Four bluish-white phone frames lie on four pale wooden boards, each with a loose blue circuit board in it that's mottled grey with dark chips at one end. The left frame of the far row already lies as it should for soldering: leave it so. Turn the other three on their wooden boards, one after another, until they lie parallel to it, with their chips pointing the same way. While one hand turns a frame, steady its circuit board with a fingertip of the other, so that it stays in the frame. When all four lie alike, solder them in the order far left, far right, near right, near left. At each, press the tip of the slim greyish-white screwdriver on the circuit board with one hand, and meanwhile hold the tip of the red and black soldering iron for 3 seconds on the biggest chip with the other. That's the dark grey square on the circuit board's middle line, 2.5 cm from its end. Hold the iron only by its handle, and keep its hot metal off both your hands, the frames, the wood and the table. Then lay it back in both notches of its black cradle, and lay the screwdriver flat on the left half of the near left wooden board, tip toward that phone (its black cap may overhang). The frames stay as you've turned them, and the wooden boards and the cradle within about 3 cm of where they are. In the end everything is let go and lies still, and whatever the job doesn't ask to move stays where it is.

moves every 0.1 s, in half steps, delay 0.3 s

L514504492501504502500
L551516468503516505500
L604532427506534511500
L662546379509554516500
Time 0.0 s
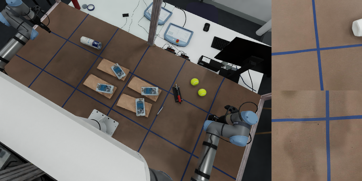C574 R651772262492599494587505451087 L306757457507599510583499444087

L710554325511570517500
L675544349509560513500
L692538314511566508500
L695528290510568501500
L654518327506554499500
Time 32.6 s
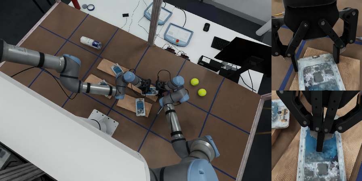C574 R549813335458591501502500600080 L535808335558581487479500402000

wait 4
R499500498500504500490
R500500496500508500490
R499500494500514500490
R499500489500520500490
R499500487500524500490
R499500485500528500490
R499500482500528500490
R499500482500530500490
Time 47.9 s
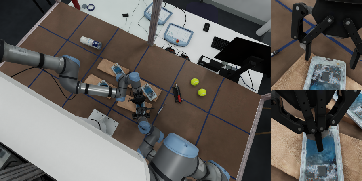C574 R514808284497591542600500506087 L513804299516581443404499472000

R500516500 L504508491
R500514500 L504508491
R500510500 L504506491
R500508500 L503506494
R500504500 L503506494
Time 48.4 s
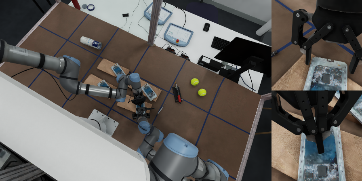C574 R514811284497591542600500506087 L513806298516581443404499472000

L504506495
L504506495
L504506495
L504506495
L503506496
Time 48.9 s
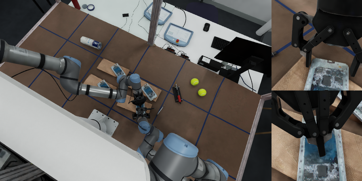C574 R514812284497591542600500506087 L514807296516581443404499472000

R500500500500502500483 L501506497
R500500500500502500483 L499506498
R500500500500500500483 L498506501
L498506501
R500500500500500500489 L496506502
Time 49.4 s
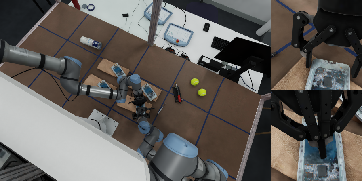C574 R514812284497591542600500506087 L514807296516581443404499472000

R500500500500500500489 L498504501
R500500500500500500489 L496506502
L496506502
L496506502
L496506502
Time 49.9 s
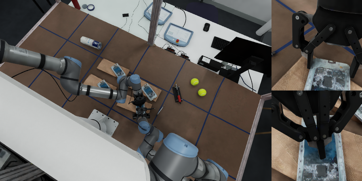C574 R514812284497591542600500506080 L514808296516581443404499472000

L496506502
L496506502
L496504502
L496504502
L496504502
L496504502
L496504502
L496504502
L496504502
L496504502
L496504502
L496504502
R500500500500498500490 L496504502
R503500501500496500490 L498504501
R504500500500490500490 L498504501
R507500501500486500490 L498504501
R510500501500480500490 L498504501
R513500502500476500490 L498504501
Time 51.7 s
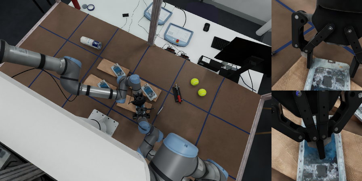C574 R514812284497591542600500506080 L514808296516581443404500472000

R515500503500472500490 L498504501
R517500502502470499490 L496504502
R518500504502470499490 L496504502
R518500504502470499490 L498504501
R519500506500470500490 L498504501
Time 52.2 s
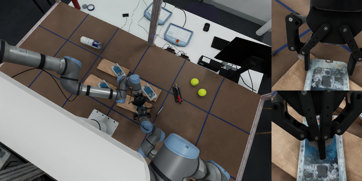C574 R515812284492591541599500517080 L514808296517581443404500472000

R519500506500470500490 L498504501
R519500506500470500490 L498504501
R519500506500470500490 L498504501
R517500506500470500490 L498504501
R517500506500470500490 L498504501
